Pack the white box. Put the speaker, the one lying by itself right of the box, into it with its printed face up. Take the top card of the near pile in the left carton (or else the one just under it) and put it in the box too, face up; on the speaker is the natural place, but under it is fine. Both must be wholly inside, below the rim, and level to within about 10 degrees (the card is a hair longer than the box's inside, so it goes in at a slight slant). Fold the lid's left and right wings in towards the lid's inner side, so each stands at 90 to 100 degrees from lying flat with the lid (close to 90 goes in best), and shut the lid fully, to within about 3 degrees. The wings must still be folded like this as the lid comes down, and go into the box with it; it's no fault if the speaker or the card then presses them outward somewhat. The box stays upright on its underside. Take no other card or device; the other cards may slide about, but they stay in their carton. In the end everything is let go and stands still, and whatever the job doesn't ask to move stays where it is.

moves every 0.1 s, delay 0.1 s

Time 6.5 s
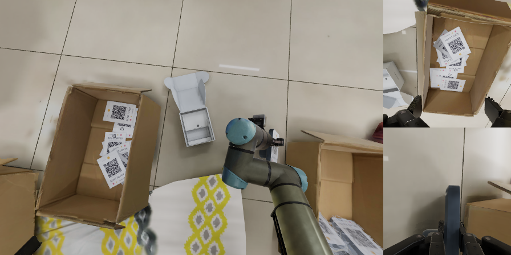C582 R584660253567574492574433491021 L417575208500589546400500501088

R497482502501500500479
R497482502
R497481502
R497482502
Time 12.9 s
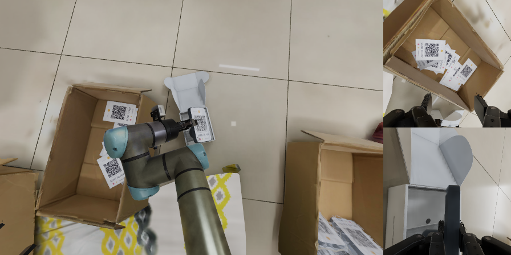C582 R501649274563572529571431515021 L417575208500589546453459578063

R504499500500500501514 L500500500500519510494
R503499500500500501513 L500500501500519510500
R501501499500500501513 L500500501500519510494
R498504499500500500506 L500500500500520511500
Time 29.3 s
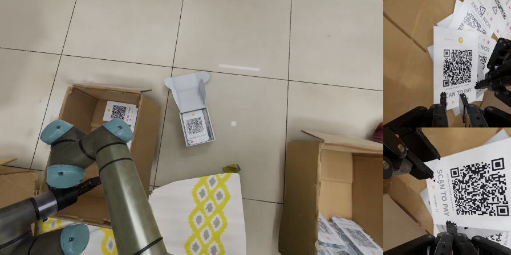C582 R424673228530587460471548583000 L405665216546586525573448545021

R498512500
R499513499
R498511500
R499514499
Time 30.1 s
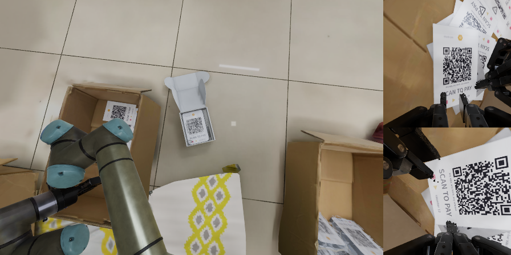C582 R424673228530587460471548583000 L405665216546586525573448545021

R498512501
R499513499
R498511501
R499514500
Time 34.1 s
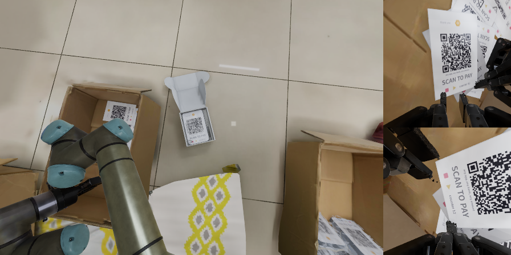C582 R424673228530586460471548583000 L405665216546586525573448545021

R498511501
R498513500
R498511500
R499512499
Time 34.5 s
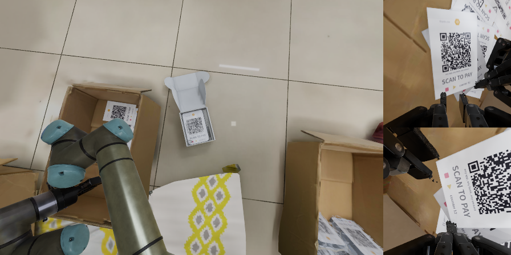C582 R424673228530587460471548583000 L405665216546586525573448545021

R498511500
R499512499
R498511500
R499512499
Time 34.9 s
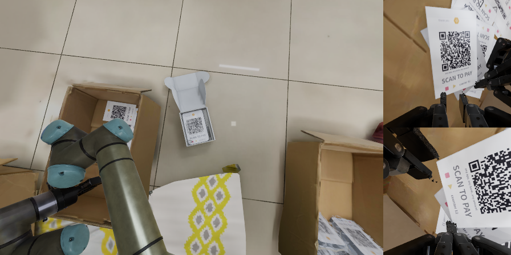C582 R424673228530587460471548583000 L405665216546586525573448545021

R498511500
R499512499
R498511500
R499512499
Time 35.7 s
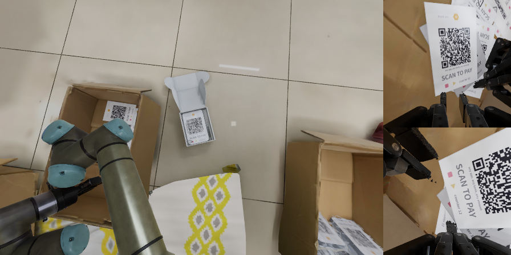C582 R424674228530587460471548583000 L405665216546586525573448545021

R498509500
R499509499
R498509500
R499509499
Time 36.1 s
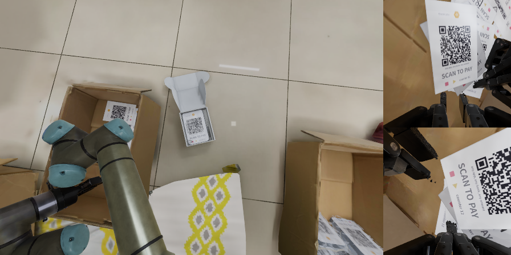C582 R424674228530586460471549582000 L405665216546586525573448545021

R498508501
R498509500
R497508502
R497510501
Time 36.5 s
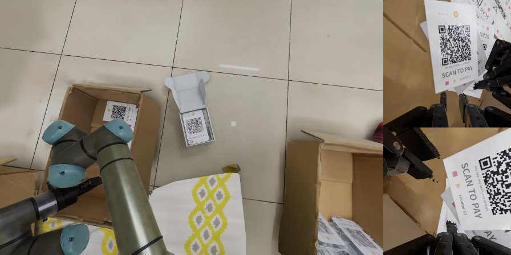C582 R424674227530586459471549582000 L405665216546586525573448545021

R496508503
R497509501
R497508503
R498509501
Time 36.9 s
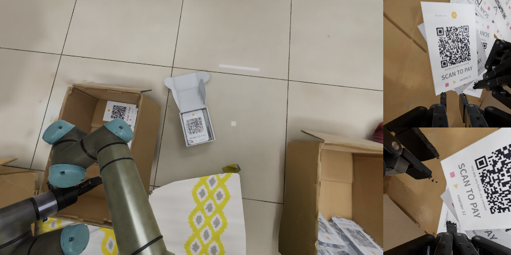C582 R424674227530586459471549582000 L405665216546586525573448545021

R497508502
R498504501 L498500503499498502500
R497499502 L496500505497497504500
R500500500 L500500500500500500500
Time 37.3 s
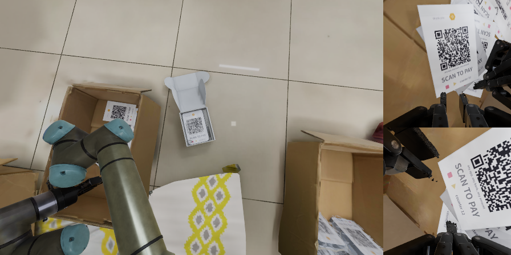C582 R424674227530586459471549582000 L405665216544586525573450546021

R500500500500500500500 L500500500500500500500
R502500498
R501500498 L499501502
hold
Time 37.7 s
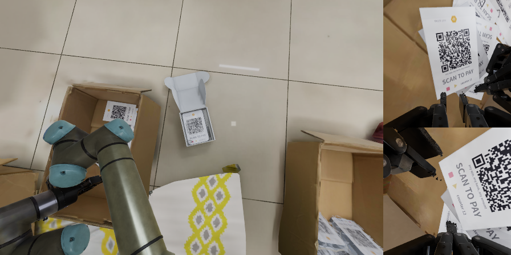C582 R424674227530586459471549582000 L404665217543587525573450547021

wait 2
R500494500
R500488500
R500482500 L499500501500498501500
R499479502 L498500503500496502500
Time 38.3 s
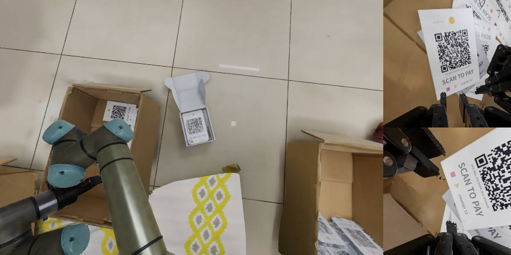C582 R425673227531586458472550582000 L404665217543587525573450547021

R497482506502497501500 L495500505500493504500
R494486510503494501500 L493499506500492505500
R492491513505492502500 L493499506500492504506
R491494513505492502500 L495499505500493503506
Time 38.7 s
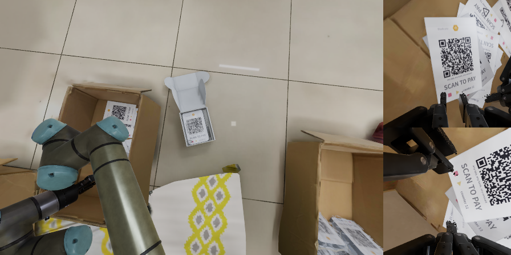C582 R424668229532587462468548582000 L402665219537589528571454553021

R492498512504492501500 L496499504500494503506
R492497510504493501500 L497500502500495503500
R493498509503494501500 L497499502500496502500
R494498508503494501500 L497500502500496502500
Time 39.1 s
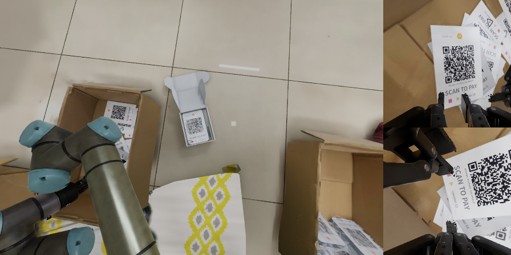C582 R421667233534589469459543581000 L401665220532590530569456558027

R494497508503494501500 L497499503500497502500
R494499508503495501500 L498499503500497502500
R495499507503496501500 L498499502500497501500
R496499506502496501500 L498499502500497501500
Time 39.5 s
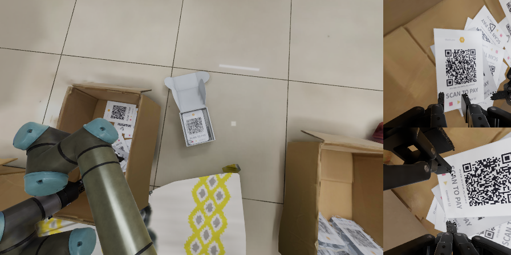C582 R419667236534590475454540579000 L400665221528591531567458561027

R496499505502497501500 L498499501
R497498504501497500500 L499500501500498501500
R496498504501497500500 L499499501
R496498504501497500500 L498499502500498502500
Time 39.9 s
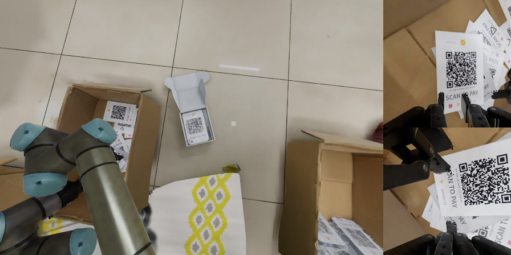C582 R418666238535591478451538578000 L400665222527591532566459563027

R497499504502498501500 L498499501
R497499504502498501500 L498500501500498501500
R498499503 L499499501
R497497503501498500500 L499500501501498501500
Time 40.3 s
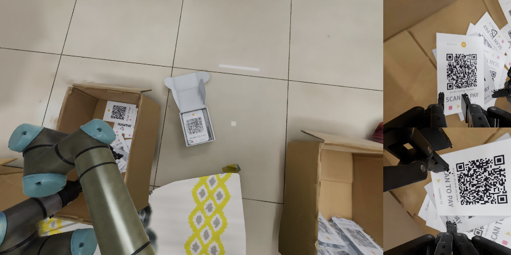C582 R418667239535592480448537577000 L399664222525591532565460564027

R497497503501498500500
R497498503 L499500500
R498499502501498501500 L499499501500499500500
R497499503 L499499501
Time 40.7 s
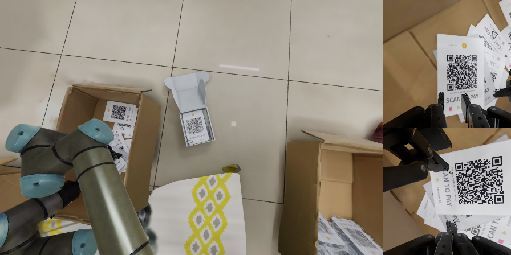C582 R417666240535592481447536576000 L399665222524591533565460565027

R498499502501498501500 L499499502500498501500
R497496503501498500500
R498498502 L499500501
R497498502501498500500 L499501500500499501500
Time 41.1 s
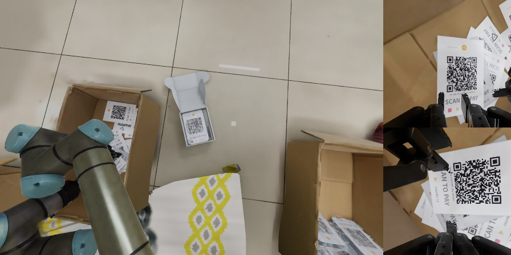C582 R416666241535592483445535576000 L399664223522591533564460566027

R498499502 L499500500
R498499502 L499501500
hold
hold
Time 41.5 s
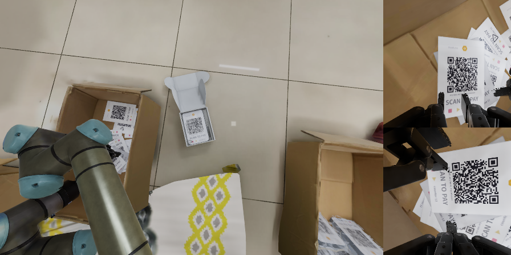C582 R416666241535592484444535575000 L398664223522592534564461566027

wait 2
R500502500 L500504500499499500500
R500505499 L501507499
R501507499501499500500 L501508499499499499500
R501507499 L501508498
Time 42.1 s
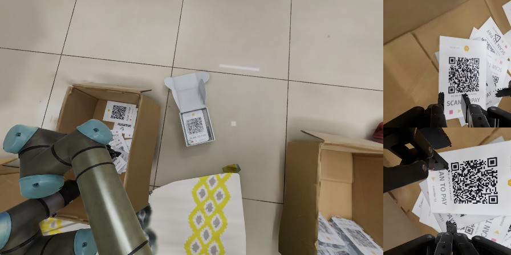C582 R416667241535592484444534575000 L398666223521592533563461567027

R501506499 L501507498499499498500
R500503500 L501507498
R501504499 L501506498
R500503499 L501504499
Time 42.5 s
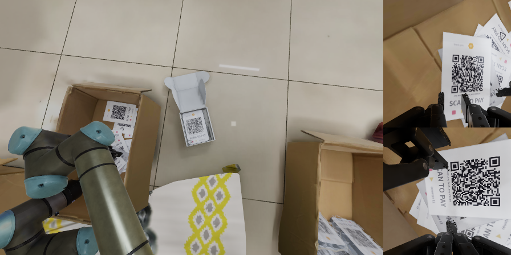C582 R416669241535592485443534575000 L399668222523592533562461568027

R501503499 L501504499
R500503499 L501504499499500499500
R501504499 L501505499
R501504500 L500504499
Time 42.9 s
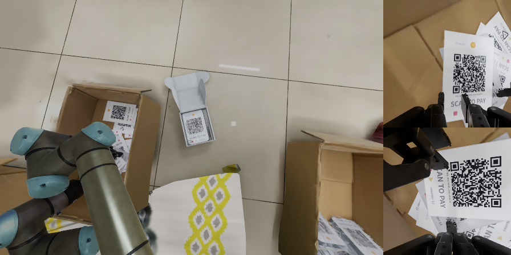C582 R416670241535592485443534575000 L399670222523592532562461568027

R501504499 L500504500
R501503500 L500503500
R501503499 L501503499
R500503500 L501502499499499500500
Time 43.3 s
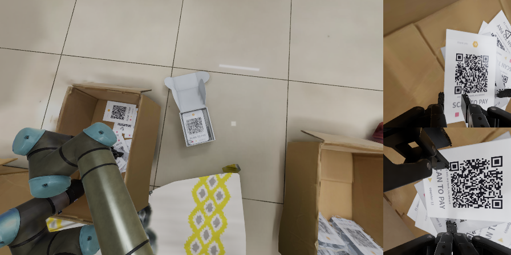C582 R416671241535592485443534575000 L399671222523592532562461568027

R500504500 L501503499
R500504500 L500503500
R500503500 L500503500
R501502500
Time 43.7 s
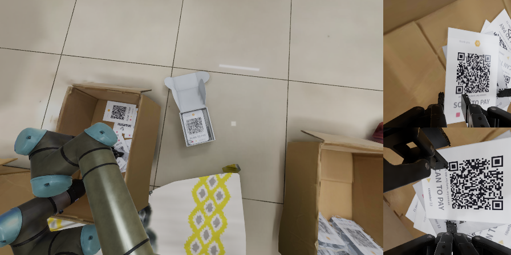C582 R416672241535592485443534575000 L399672222523592531561461569027

R501503500
R501503500 L500502499
R500504500 L500502499
R501503500 L500503500
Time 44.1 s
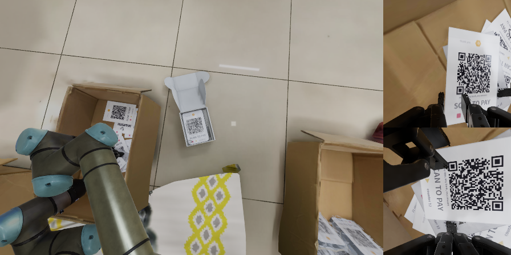C582 R416673241535592485443534575000 L399672222523592531561461569027

R501503500
R501502500
hold
hold
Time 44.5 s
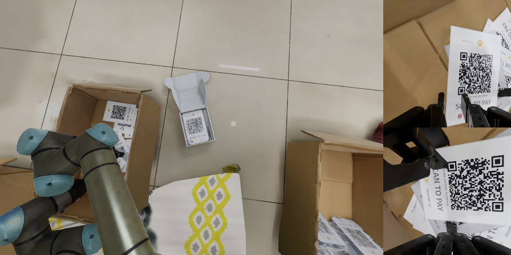C582 R416673241535592485443534575000 L399673222523592531561461569027

hold
L501500502
L503500503
L504499504500501499500
L504499504
L503495503502501498500
L503492502503500498500
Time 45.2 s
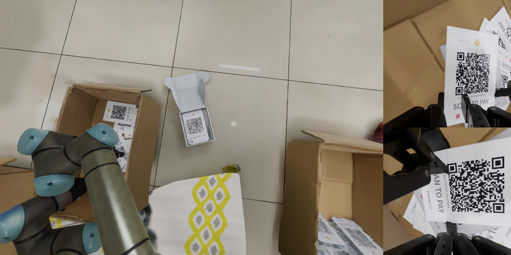C582 R417674241535592485443534575000 L400673223524592531561461568027

L503487501505500496500
L502486502505500496500
L502485502505500495500
L503485503505500495500
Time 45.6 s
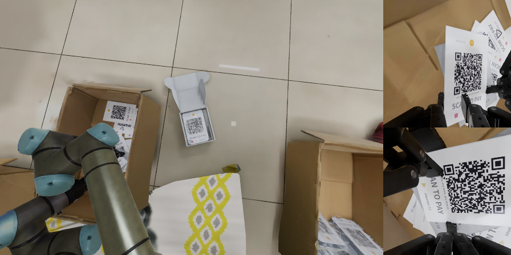C582 R417674241536592485443534575000 L401669224528589536560454566027

L504486503506500494500
L505486505506500494500
L505488504506500494500
L505489505505500495500
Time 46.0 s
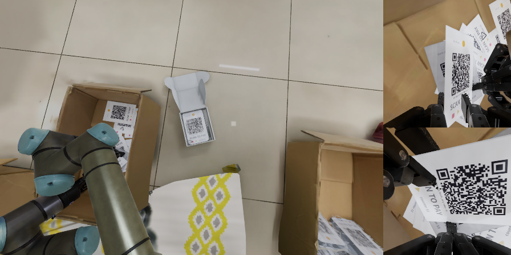C582 R417674241536592485443534575000 L403664225534584542556446563027

L505492505505500495495
R499500499 L505494505504500496495
L505496505503500496487
R499499499 L505496504503500497492
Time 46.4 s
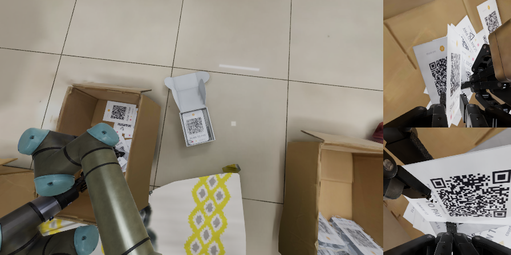C582 R417674241535592485443534575000 L404661227539579547553439559022

R499498499 L505496504502500497485
R500498500 L505495505503500497493
R500497500 L505496504502500497486
R500497501 L505495505503500497493
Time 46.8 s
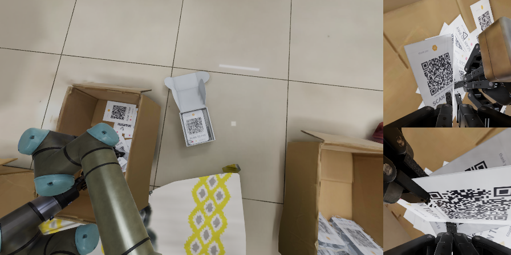C582 R417674241536592485443534575000 L406659229542576549551435557007

R500495501 L503496503502500498493
R500494502 L502496502
R499488504 L501495500
R498483506 L500493500
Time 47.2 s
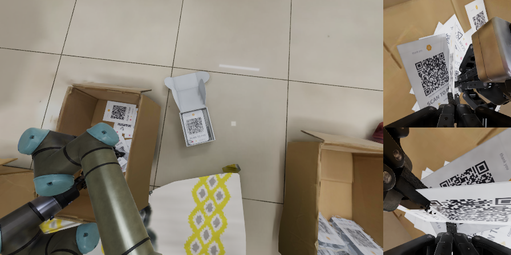C582 R417673241536592485443535575000 L407658230543574551549433555002

R498480507 L500491500
R498482506 L500492500
R498482506501500501514 L500489500
R499481505 L500487500
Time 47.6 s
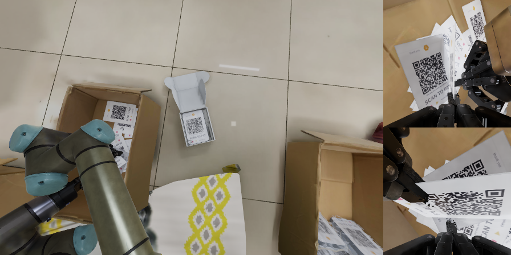C582 R416668242536592485443535575001 L407655229543574551549433555002

R499479504 L500485501
R499478504500500500491 L500486500
R498478504500500500490 L500486501
R498479504501500500491 L500486500
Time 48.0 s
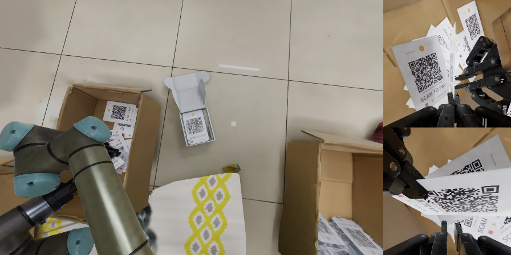C582 R416662243536592485443534575009 L407651230543574551549433555002

R499482503501500500509 L500485500
R499481503501500500509 L500484500
R499478503501500501508 L500482500
R499478502 L500483500
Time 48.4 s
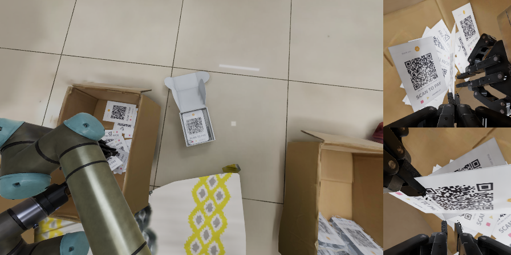C582 R416657244536592485443535575013 L407646230543574551549433555002

R499478502 L500483500
R499478503 L500483501
R499479503 L500483500
R500479503 L500484500
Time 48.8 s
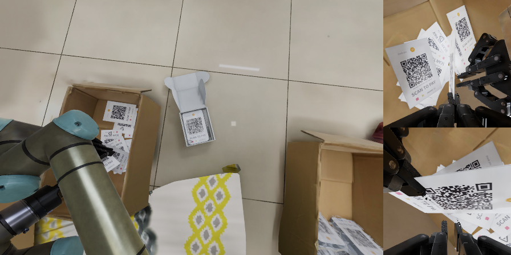C582 R416651245536592485443534575013 L407640230543574551549433555002

R500479502500500500509 L500484500
R500479502500500500509 L500483501
R499479502501500500508 L500483500
R499482502 L500483500
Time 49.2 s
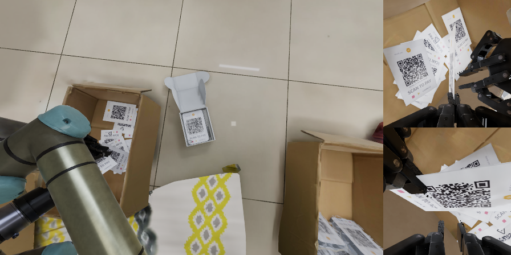C582 R416644245536592485443535575022 L407634230543574551549433555002

R499481502 L500483500
R499479502 L500483500
R499481501 L500483500
R499481502 L500483500
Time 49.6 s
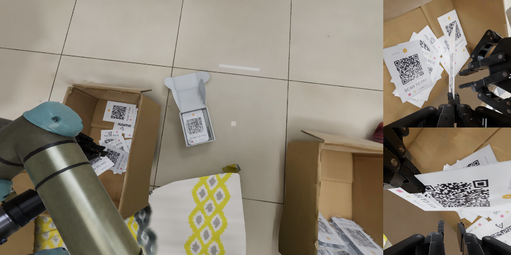C582 R416638245536592485443534575022 L407629230543574551549433555002

R499481502500500500508 L500483500
R499482502500500500508 L500483500
R499481501500500500508 L500483500
R499482501 L500483500
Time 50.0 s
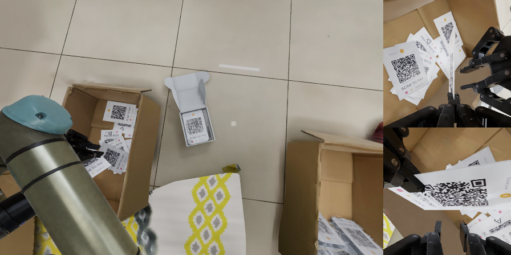C582 R415632246536592485443534575029 L407623230543574551549433555002

R500481501 L500483499
R499482502 L500483500
R499482502 L500483500
R499482502 L500483500
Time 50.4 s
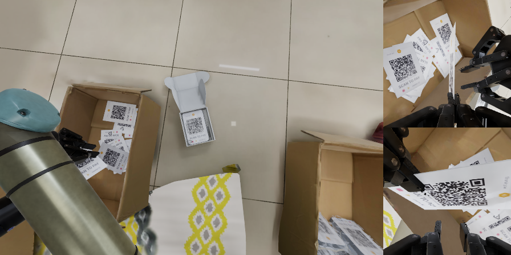C582 R415626246536592485443535575029 L407617230543574551549433555002

R500488501 L500489499
R500493501 L500494500
hold
hold
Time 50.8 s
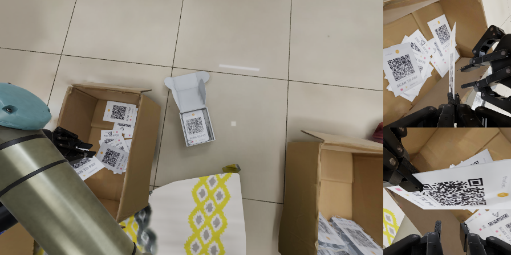C582 R415623246536592485443534575029 L407614230543574551549433555002

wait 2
R500499501501501501500
R500500504501502503500
R499502508502505505500
R499502513503507507500
R498503517504509509500
R498503522505511512500
